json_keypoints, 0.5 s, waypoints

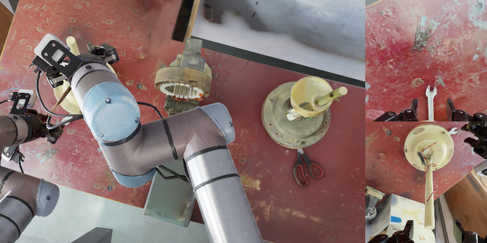R 604 180 372, 52 49 -70, -55 82 17, 61. L 485 320 78, 27 -15 -95, 49 87 0, 44. Camera 374 -78 1058, 16 2 -99, 11 -99 0
{"right": {"points": [542.6, 120.9, 455.6, 626.9, 146.8, 364.7, 582.0, 213.1, 378.3]}, "left": {"points": [452.2, 337.8, 191.8, 500.6, 347.9, 77.8, 469.0, 292.0, 77.5]}}

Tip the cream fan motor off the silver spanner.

{"right": {"points": [577.0, 147.3, 414.5, 657.0, 180.4, 325.5, 622.2, 232.7, 336.6]}, "left": {"points": [452.4, 337.8, 191.6, 500.6, 347.9, 77.6, 468.9, 292.0, 77.3]}}
